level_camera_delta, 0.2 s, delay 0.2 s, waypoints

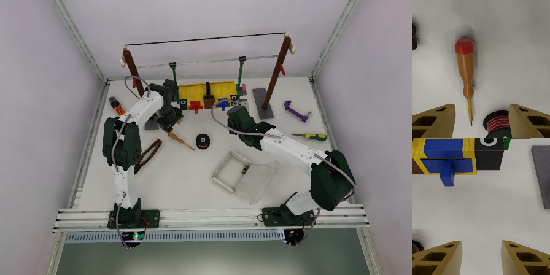R 118 790 528, -6 67 74, 100 -1 9, 30. L -154 865 551, 12 99 4, 59 -10 80, 44. Camera 950, -1 87 50, 100 1 0

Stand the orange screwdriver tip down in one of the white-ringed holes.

R500500500500500500501 L490520491490497505499
